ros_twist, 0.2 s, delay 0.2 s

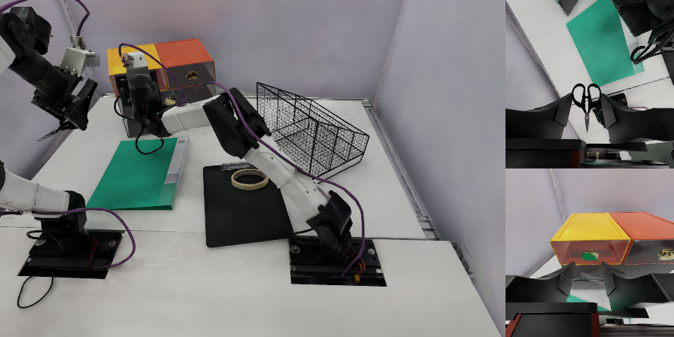R 445 249 199, 91 38 13, 39 -92 -1, 58. L 187 316 242, 50 -10 -86, -37 -92 -11, 58. Camera -437 -137 637, 76 3 -65, 4 -100 0

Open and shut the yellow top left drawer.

right_twist: {linear: {x: 0.024, y: 0.009, z: -0.002}, angular: {x: 0.00, y: 0.00, z: 0.00}}
right_gripper: {position: 0.058}
left_twist: {linear: {x: 0.000, y: 0.000, z: 0.000}, angular: {x: 0.00, y: 0.00, z: 0.00}}
left_gripper: {position: 0.017}
